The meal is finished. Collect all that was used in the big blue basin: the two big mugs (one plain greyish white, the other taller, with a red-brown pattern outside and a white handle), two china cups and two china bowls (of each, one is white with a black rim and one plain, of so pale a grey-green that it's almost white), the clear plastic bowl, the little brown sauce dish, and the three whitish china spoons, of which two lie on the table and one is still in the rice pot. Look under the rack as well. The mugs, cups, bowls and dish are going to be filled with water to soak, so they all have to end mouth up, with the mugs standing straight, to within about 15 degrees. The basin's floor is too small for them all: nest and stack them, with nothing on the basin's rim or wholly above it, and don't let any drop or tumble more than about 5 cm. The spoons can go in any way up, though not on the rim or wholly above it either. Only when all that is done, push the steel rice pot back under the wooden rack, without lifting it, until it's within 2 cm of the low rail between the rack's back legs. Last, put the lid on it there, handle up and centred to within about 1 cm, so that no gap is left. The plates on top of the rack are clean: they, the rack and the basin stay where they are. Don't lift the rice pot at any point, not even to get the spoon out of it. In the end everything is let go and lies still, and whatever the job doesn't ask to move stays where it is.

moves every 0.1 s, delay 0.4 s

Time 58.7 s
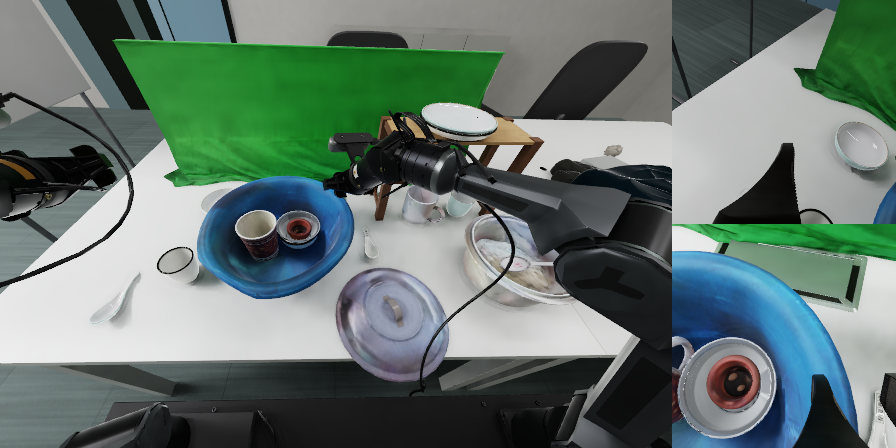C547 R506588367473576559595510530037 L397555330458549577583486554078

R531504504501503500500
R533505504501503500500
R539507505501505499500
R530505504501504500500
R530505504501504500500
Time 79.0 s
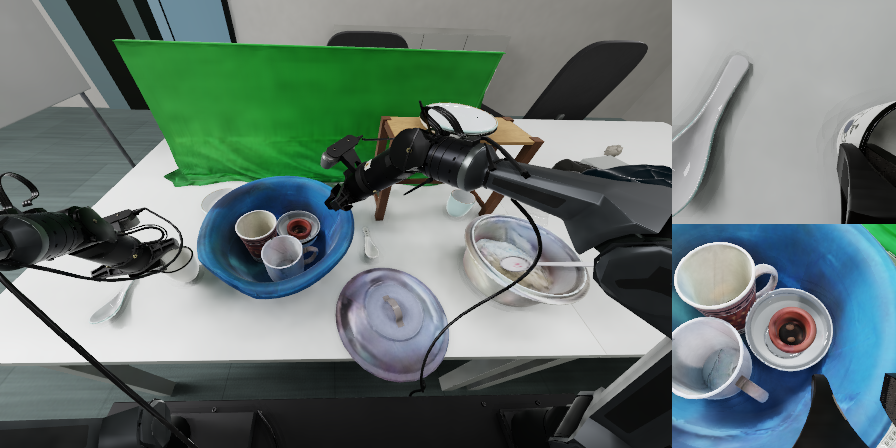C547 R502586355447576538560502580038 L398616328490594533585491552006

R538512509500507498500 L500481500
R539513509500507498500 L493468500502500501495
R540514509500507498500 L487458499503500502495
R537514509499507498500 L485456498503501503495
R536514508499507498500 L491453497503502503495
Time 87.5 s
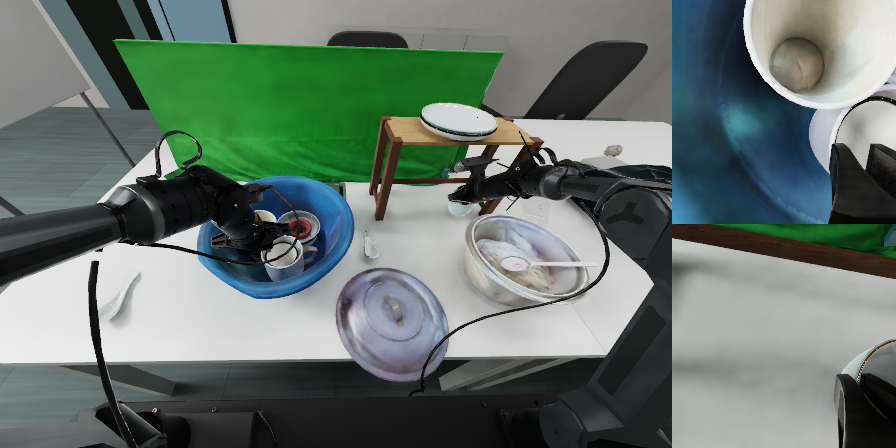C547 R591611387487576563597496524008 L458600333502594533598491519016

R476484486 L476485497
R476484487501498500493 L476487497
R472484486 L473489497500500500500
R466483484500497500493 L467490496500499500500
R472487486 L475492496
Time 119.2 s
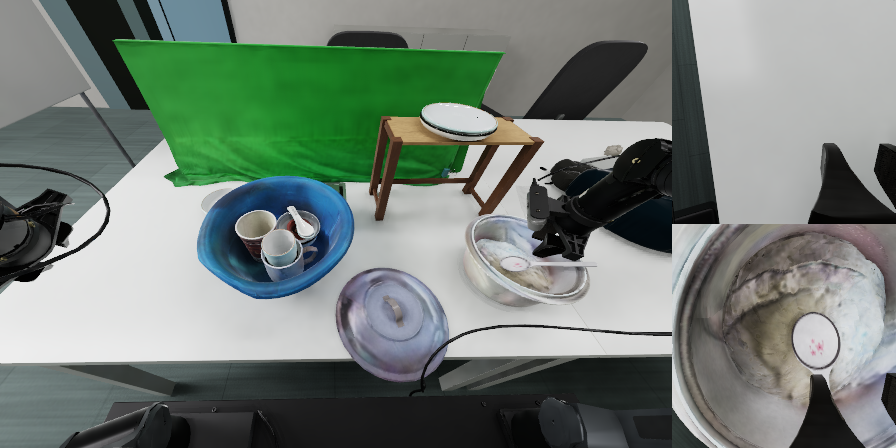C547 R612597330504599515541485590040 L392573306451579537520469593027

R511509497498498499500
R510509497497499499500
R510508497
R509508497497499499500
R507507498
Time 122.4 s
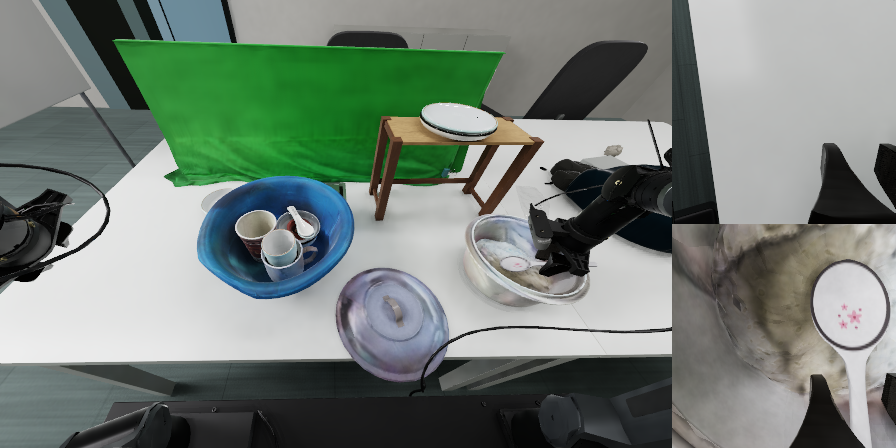C547 R621611327500600500537500593040 L392573306451579537520469593027

R499500499500500500487
R499500499500500500487
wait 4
R500489500501500499490
R500479500504500498490
R495466501506501497490
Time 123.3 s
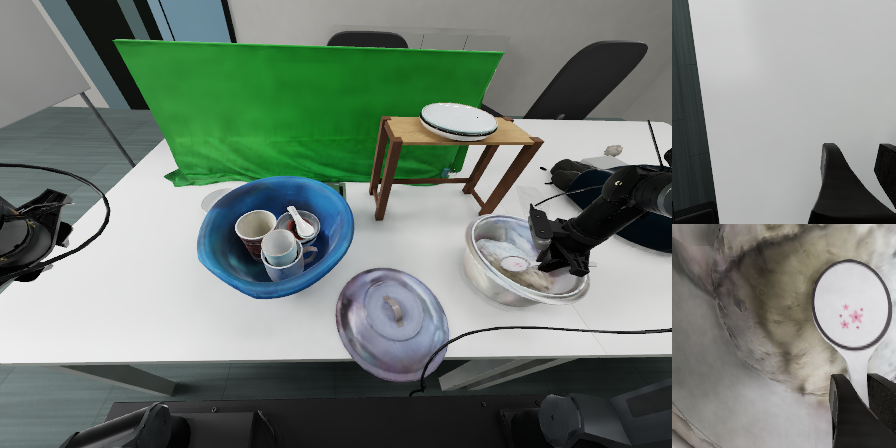C547 R621611327500600500537499593015 L392573306451579537520469593027

R490457501508502497490
R490464501507502498490
R481468503508504500490
R471472504509506501490
R463471503510507503490
R471479502507506503490
R470481502506506504490
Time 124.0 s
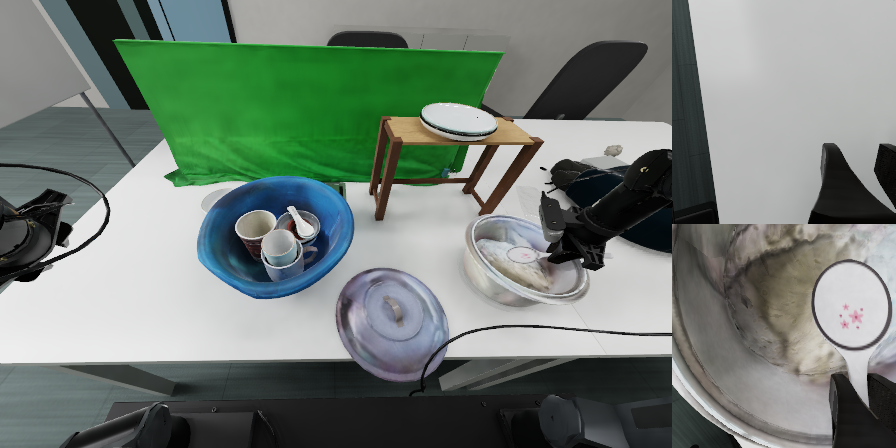C547 R619600326504600508538491592015 L392573306451579537520469593027

R465480502507506504490
R459478502508506505490
R468482501506505504490
R466490502503504504490
R462496502500503504490
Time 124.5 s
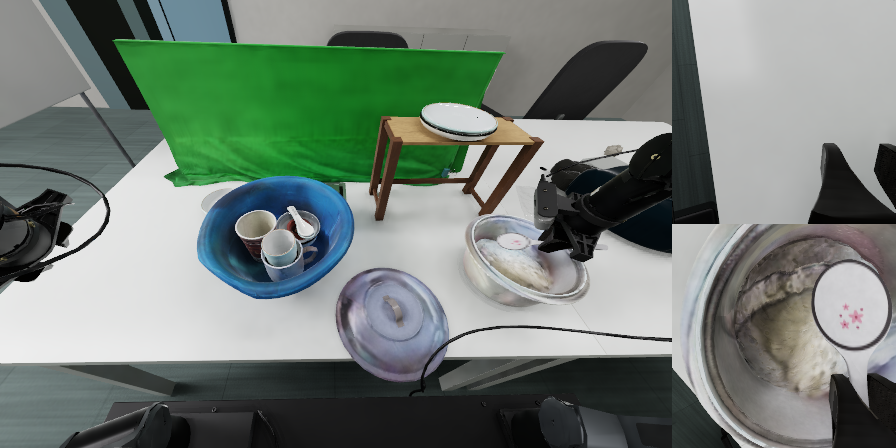C547 R607592328503598518544482588015 L392573306451579537520469593027

R455499502499503504490
R467499501499503503490
R468503501498503502490
R467508501496503501490
R462512501494503501490
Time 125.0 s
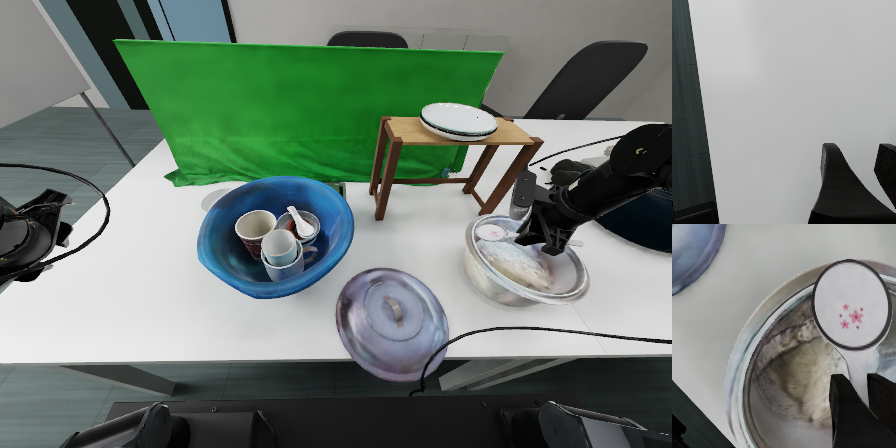C547 R590588329499597523549481585015 L392573306451579537520469593027

R471511501494502500490
R470510502495502500490
R466508503496502501490
R460508504496502501490
R469504505498502501490
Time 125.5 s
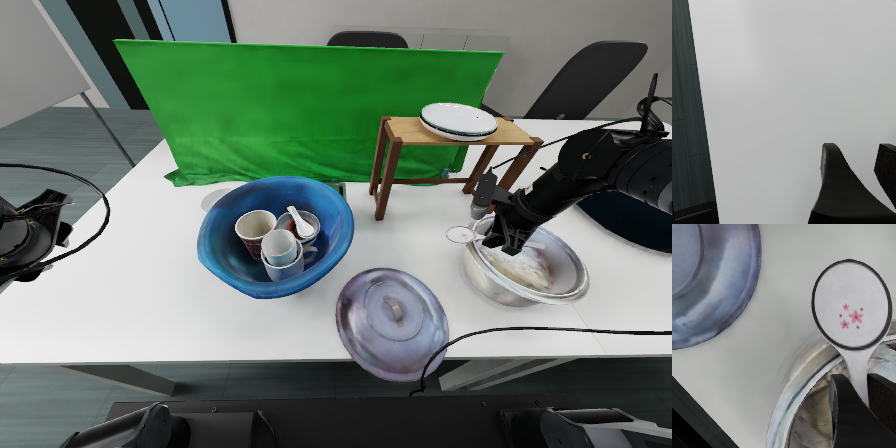C547 R576592328497598517551487585015 L392573306451579537520469593027

R467499506500502502490 L500503506500500499511
R463495507501502502490 L502506511499501498511
R457493508502503503490 L502509516499501497506
R466493507502502503490 L503507514
R467489507503502504490 L505510522499502496500
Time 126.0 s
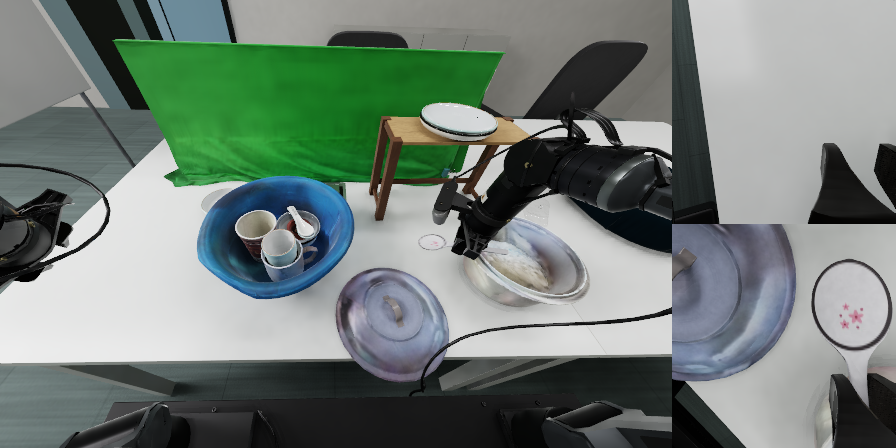C547 R564596328496599511552492585015 L392573306451578537520468593030

R464484508504502505490 L506513530498502495500
R458480509505503506490 L507515536498503495500
R467484507504502505490 L506512530499502496500
R467482507504502506490 L506514531499502495500
R465479508504501506490 L507514535500502494500
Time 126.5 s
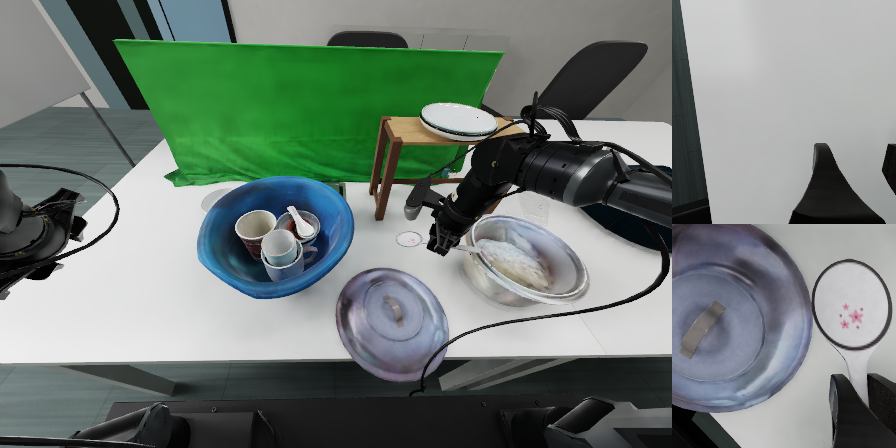C547 R549594330493599513553492584015 L393576312454581536520470593038

R459475510505502508490 L508517541499503494500
R467480507504501507490 L508514533499503495500
R466485508503501506490 L508514533499502495500
R462487510503500506490 L508515535499502495500
R455487512503500506490 L509518541499503494500
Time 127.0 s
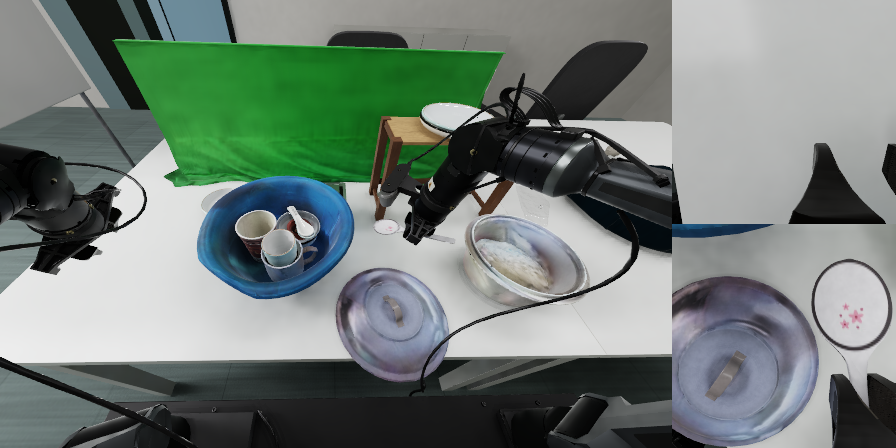C547 R535588333487597520555491583015 L395584324461586534521472594038

R465489508503500505490 L508514532499502495500
R465493509502500504490 L508514532499502495500
R462497511502500504490 L509515535499502495500
R456499514502499505490 L510518540499503494500
R466499510501499504490 L508515531499503495500
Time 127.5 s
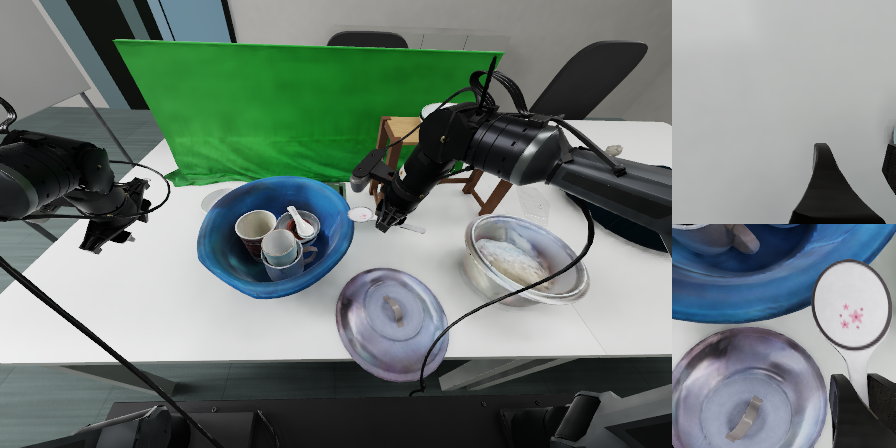C547 R520585336480595523555491583015 L397591337468589532521473594038

R466499512502499504490 L509515532499503495500
R462499514502499505490 L509516535499503496500
R456500516502499506490 L510519540499504495500
R465499511502499505490 L509515530499503496500
R466502511501499506490 L509515531499503496500
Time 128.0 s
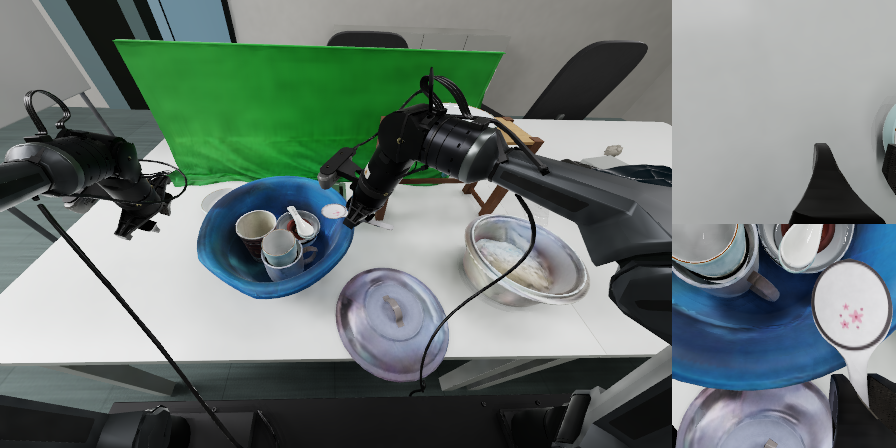C547 R508587340477595523554492584015 L399597348474591531520474594038

R465504514501499507490 L510516534499503496500
R462504516501498507490 L510518537498504495500
R468503513501498506490 L510516528498504495500
R474504511501498507490 L509514522498503496500
R479505509501498507490 L509511519498503497500
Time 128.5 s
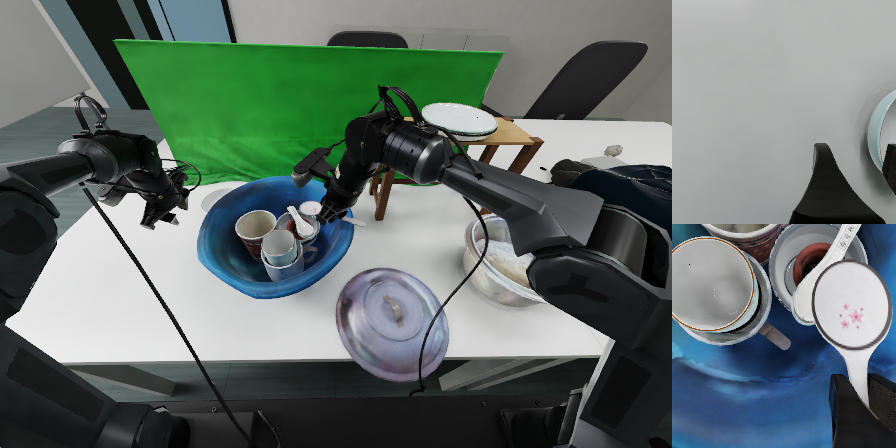C547 R494591346472593524552494585015 L401605362480593530522474594038

R481505509502498507490 L508510518498502497500
R482502510503498507490 L508509515498502497500
R485499510503498506490 L507508512498502498500
R487497509503499505490 L507506510498502498500
R488496509503499505490 L506505509498502499500
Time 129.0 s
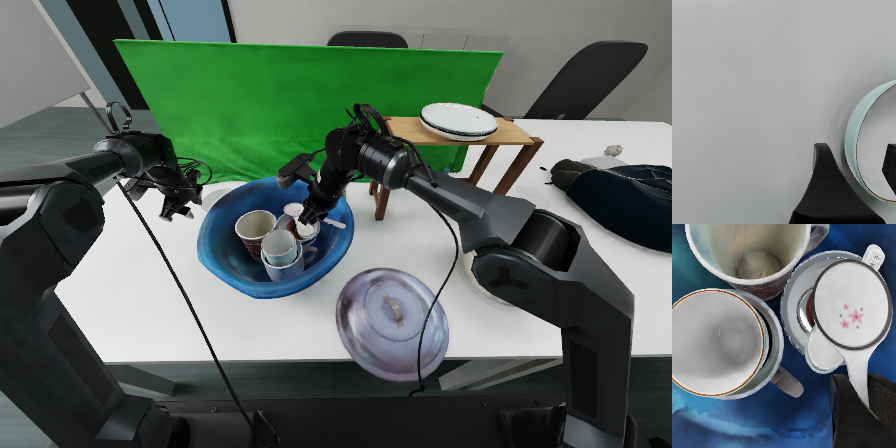C547 R486596349467592522551498586015 L403610371485594530523474594038

R489496509503499505490 L506505508499502498500
R489496509503499506490 L506505508499502498500
R490496509503499505490 L506505508499502498500
R492494508503500505490 L505504506
R494492507503500504490 L505502503
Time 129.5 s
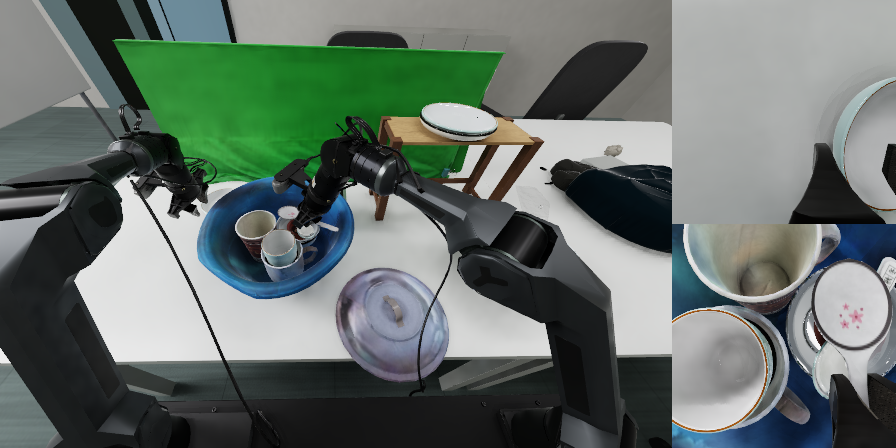C547 R481600351463591521549500587015 L404613376488595529523474594038

R495491506503500503490 L504501501
R496491505503500503490 L504501501
R496491505503500503490 L504501501
R496491505503500503490 L504501501
R497492504502500502490 L504501500
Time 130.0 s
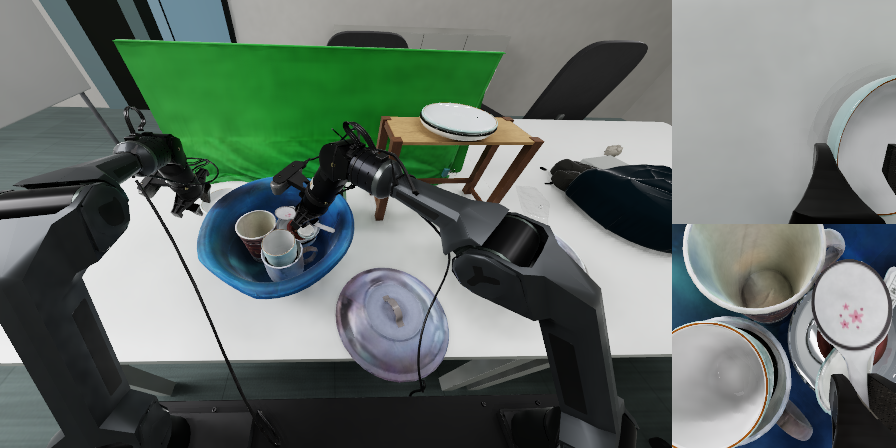C547 R480602352461590521549501587015 L404614378489595529523474594038

R498493503 L503500500
R499495502
hold
hold
R501502499
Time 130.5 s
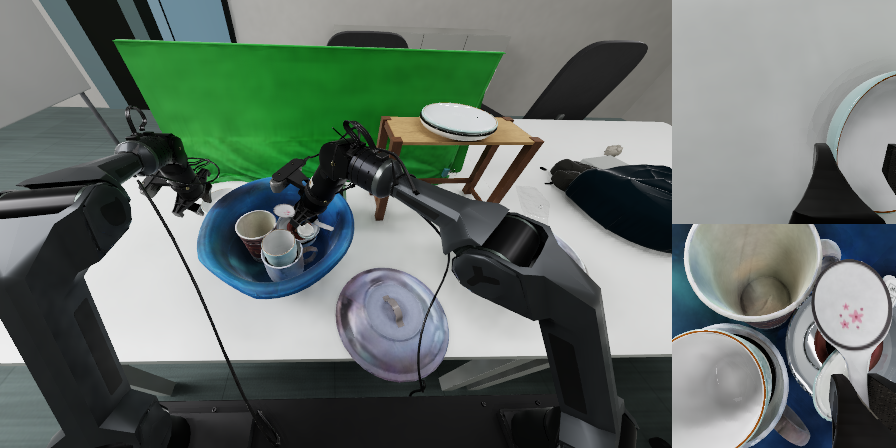C547 R479600353459588523548500587015 L405614378490595529524474594038

R501502499
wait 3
R501509499
R501518500
R500523500
R499521502
R498514503
R498510502
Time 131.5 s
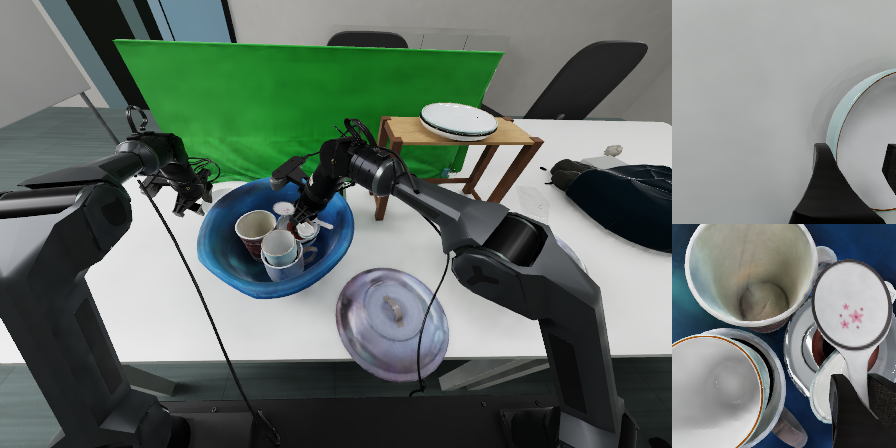C547 R479602353460589522548500588015 L405614378490595528524475594038

R499506502
R499503501
R499501501501500501514
R499500502501500501513
R499500502501500501510
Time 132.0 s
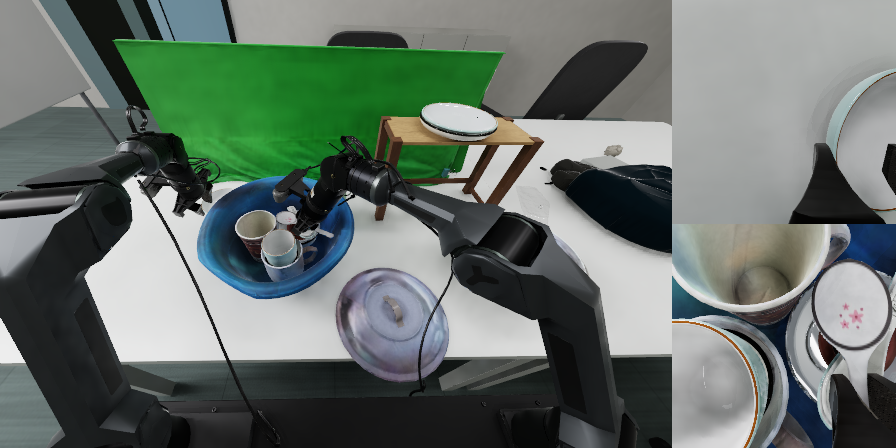C547 R479608353460589522548500588015 L405614378490595528524475594038

hold
hold
hold
L503510500
L506519500
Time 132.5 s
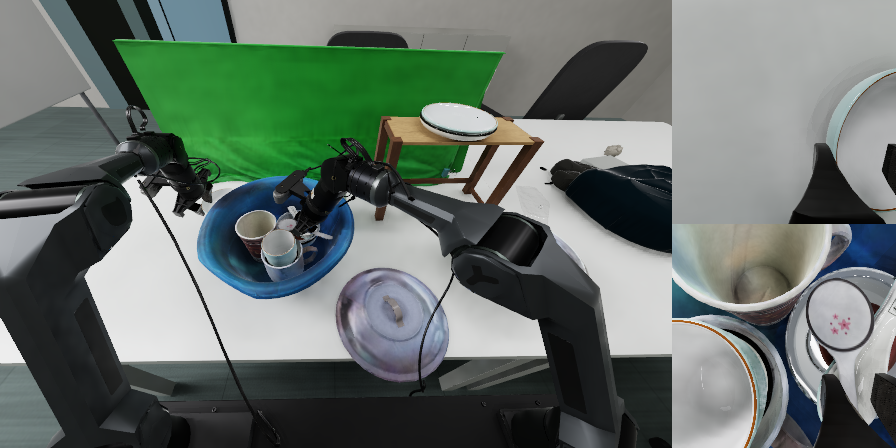C547 R479608353459588522548500588025 L405614378490595528524475594038

R504491497 L506526502
R509482494 L504528504
R515471491501500500540 L501522503
R519463489500500500540 L499515502
R520465489500500499540 L499510501
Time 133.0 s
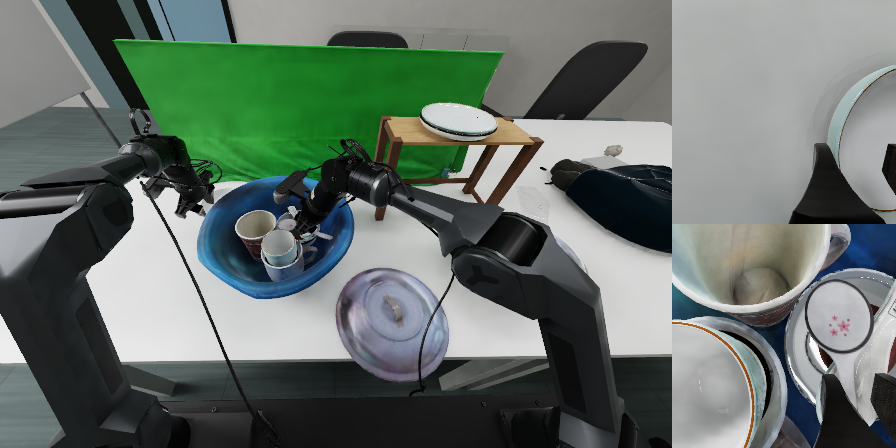C547 R479608354459588523548500588025 L407617378490595529525475594038

R526470486499500498540 L499506501
R532475483499501497529 L499505500
R536478482499501497512 L499504499
R539484482498503496500 L499503499
R542491482498504496500 L498503499
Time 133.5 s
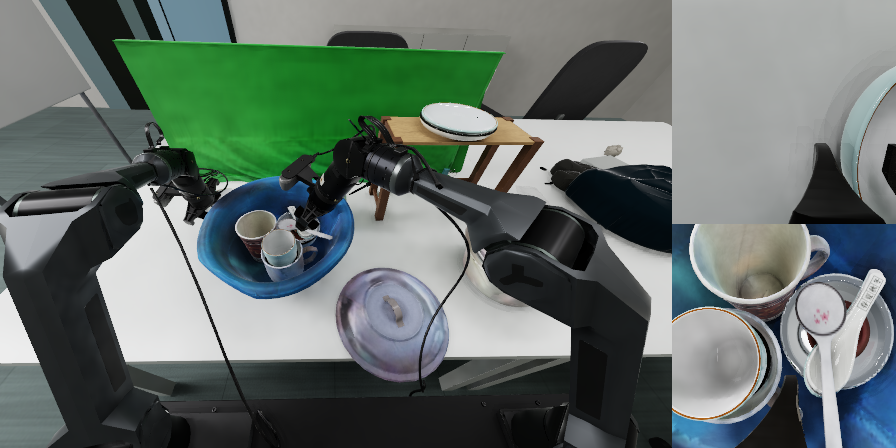C547 R484596351458587525549499587080 L408623379491595528524474594038

R544497481497504496500 L498503499
R532500487498503497500 L498502499
R531500489499503497500 L499501500499500501462
R534501488499504497500 L499501500499500501462
R540502486499505497500 L500500500500500500477
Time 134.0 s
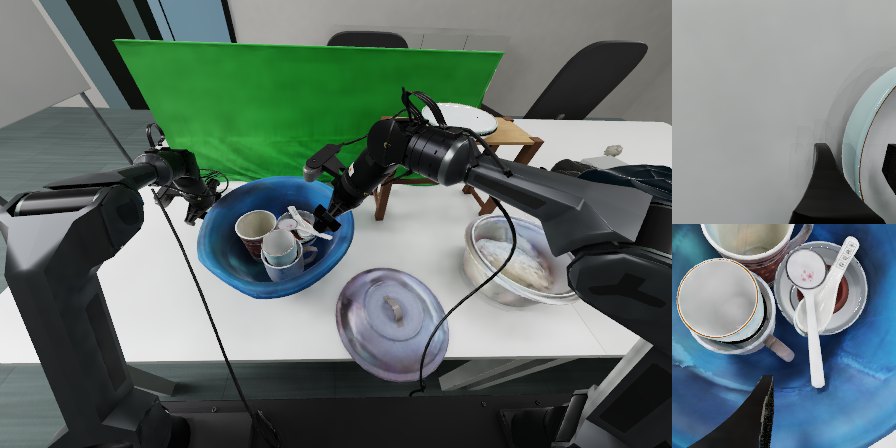C547 R500588343461589524553500585099 L408624379491595528524474594038

R530500491500504498500
R530501490500503498500
R533502489500504498500
R540503486499505497500
R530501490499503498500
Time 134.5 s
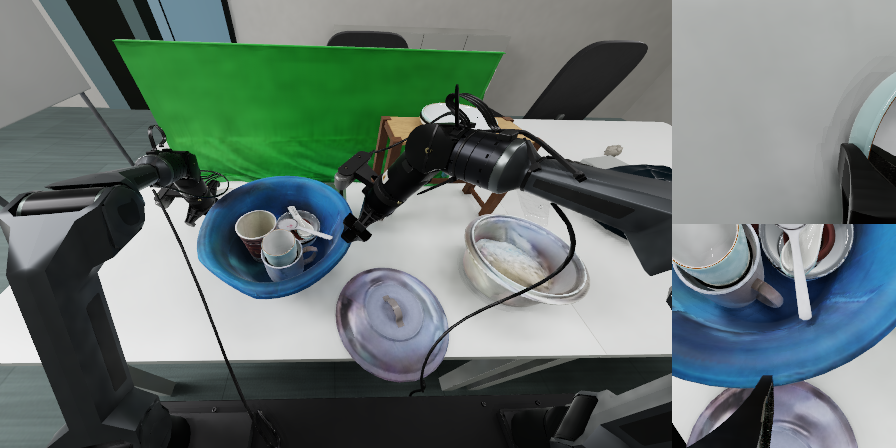C547 R513588338465591524557501582099 L407625379490595528524475594005

R530502490499503498500
R534503487499504498500
R540504484498505498500
R528502488499503498500
R528502488499503498500 L499493500
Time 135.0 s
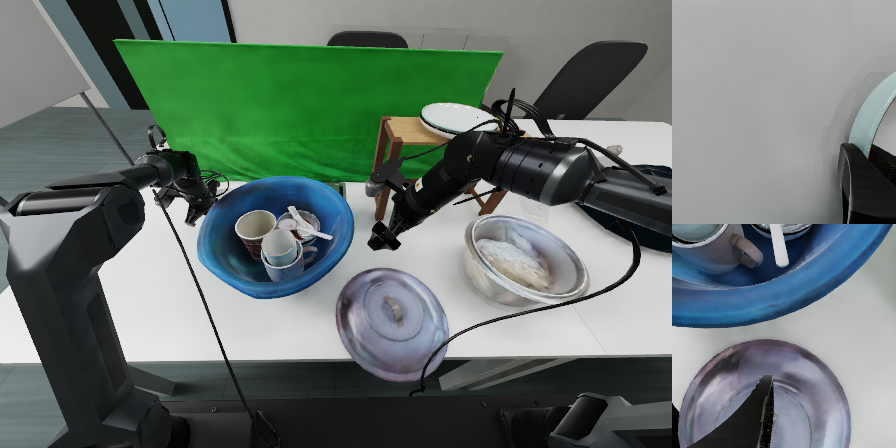C547 R527589334469592525562500579099 L407625379490595528524475594005

R532503485498504498500 L499486500
R540504482498505498500 L500481500
R529503485498504498500 L500481502
R529504484497503498500 L498471503
R533504483497504498500 L496460504504500500496
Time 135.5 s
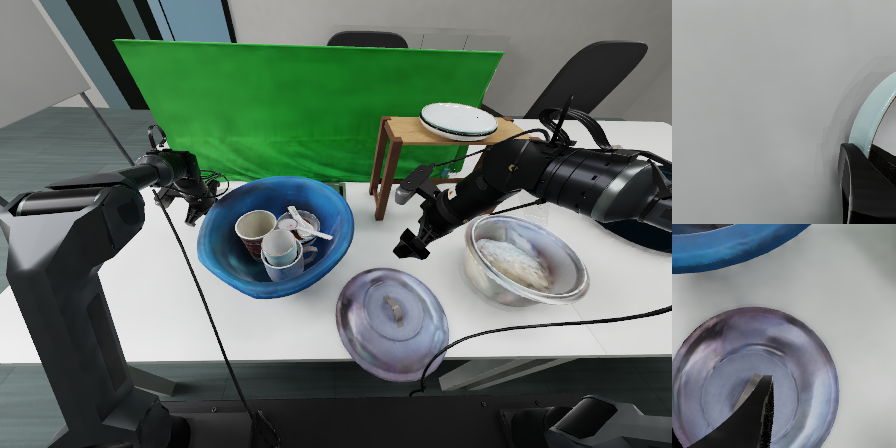C547 R539590329472592526566499575099 L407625379490596528524475594005

R540505480496505497500 L495451503505500501496
R529504483496503498500 L495458504506500501496
R528504483496503498500 L495457502506501500496
R532505482497504498500 L495454500506501500496
R538505479497505497500 L494448497506501500496
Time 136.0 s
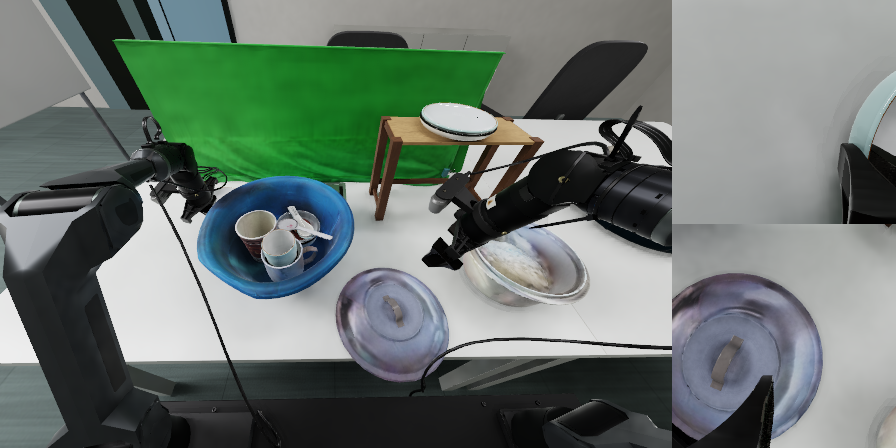C547 R555590323476593528572498569099 L407618377490596525524478595005

R528504483497503498500 L496455499506501500496
R528504482496503498500 L499456496506502500496
R531505481496504498500 L503456493506503500496
R537506478496505497500 L505452489506504500496
R527504482497503498500 L505459493506503501496
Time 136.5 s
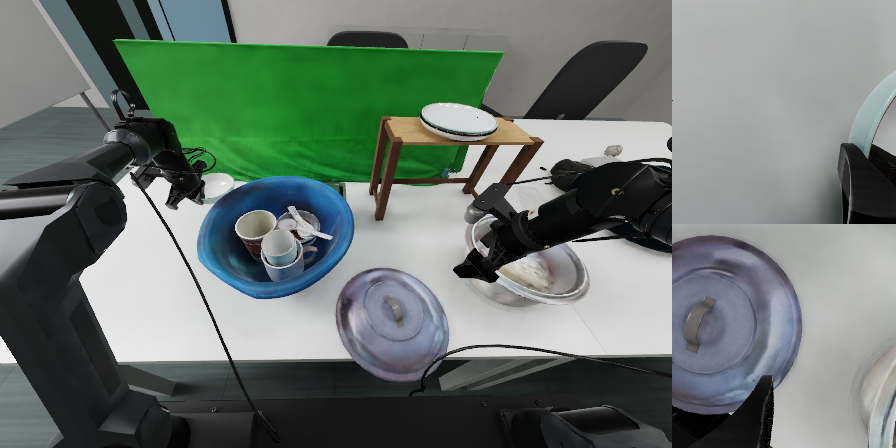C547 R569591318480594528577497564099 L405604376491596528524475594005

R527504482497503498500 L509462489507504501496
R531505481496504498500 L514463485507506501496
R537505478496505498500 L518462480506507501496
R526504482497503499500 L516469487506506500496
R525504482497503499500 L521476484504507500496
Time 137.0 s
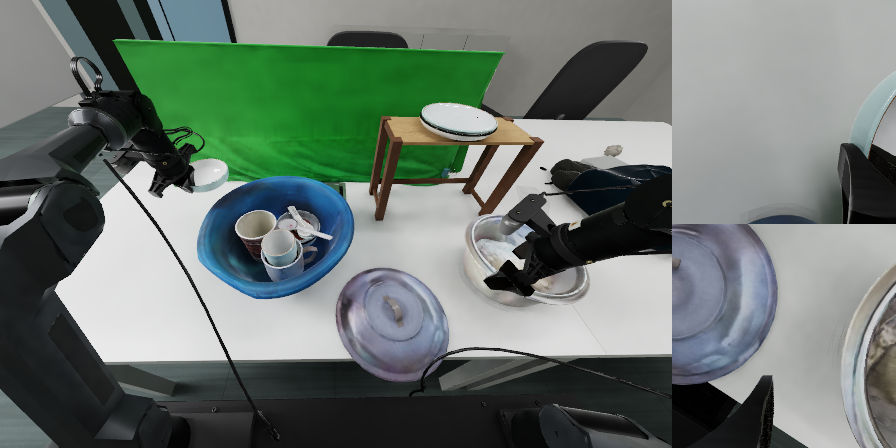C547 R580592313485595528581495559099 L406593372492595531526472592005

R529505481496504499500 L525481480503508500496
R535505478496505498500 L530481475502510501496
R525505482496503499500 L525483482503508501496
R525507482496503500500 L526487482502508501496
R528508481496503501500 L528491479501509501496
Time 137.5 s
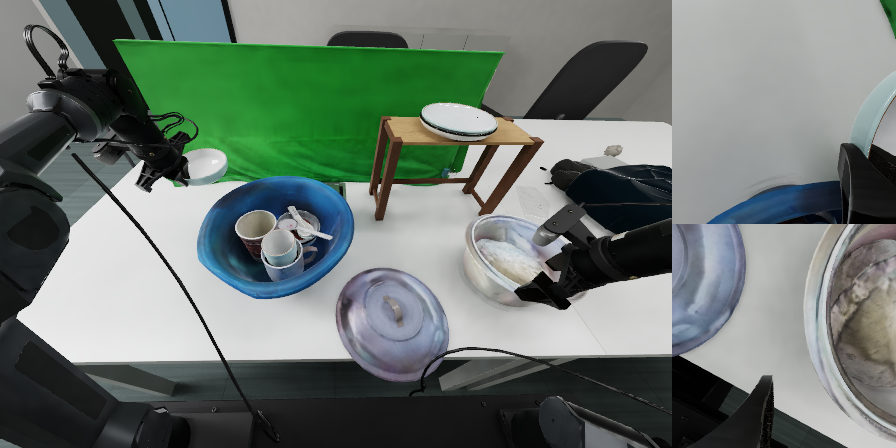C547 R596593307491595528585492552099 L412583364494593535534469589005

R534510479495504501500 L533493475500510501496
R523509484496502502500 L525493482501508501496
R522513488495502502500 L524497481501508501496
R524517490495502503500 L526502479500509501496
R527519491495503503500 L529505478500510501496
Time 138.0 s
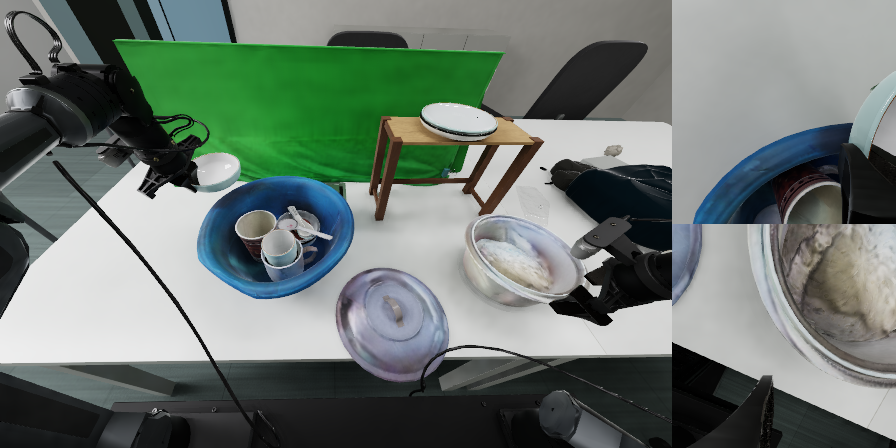C547 R608595301496596528588490546099 L422580356497594535542470585005

R522514493497502502500 L523502486501508501496
R516512500498500502500 L518502491502507501496
R510512505 L514503494502506501496
R508511507498499502500 L513504494502505502496
R506510507 L511503495502504502496
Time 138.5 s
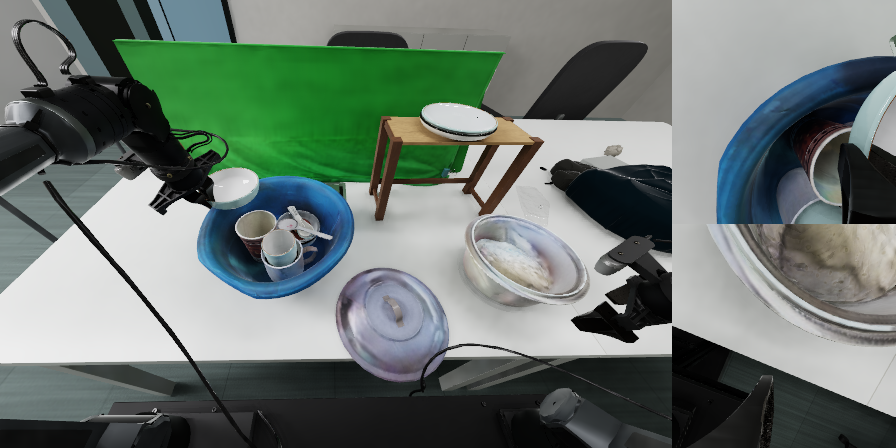C547 R618601296494597522590495542099 L433583346501595530552474581005

R504508506 L509501497503504501496
R503507506499499502500 L507499499503503501496
R502506506 L506499500503502501496
R502506506 L507498499503502501496
R502505506 L507499499503502500496
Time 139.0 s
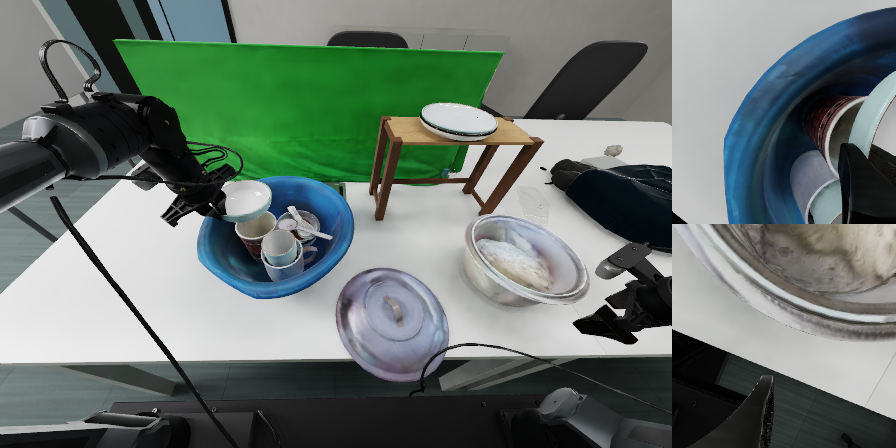C547 R622605296493598520591498542099 L439587341502596527558477578005

R502504505499499501500 L505498500503502500496
R501503504 L504496502503501500496
R501501503 L503495503504501500496
R500501503 L502494503504501500496
R500500503 L501494503504501500496
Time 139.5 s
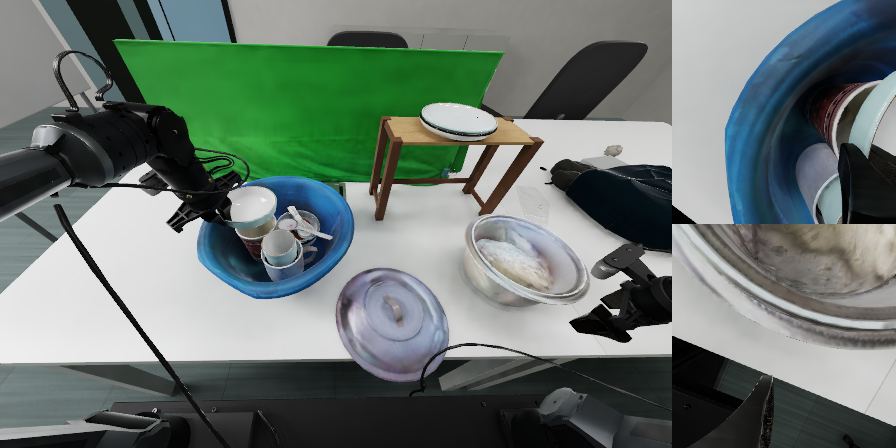C547 R623608298492598520591499542099 L441589339502597525560479577005

R500500502 L501494504504501500496
R500500502 L501495503503501500496
L501497502
L500498501
hold
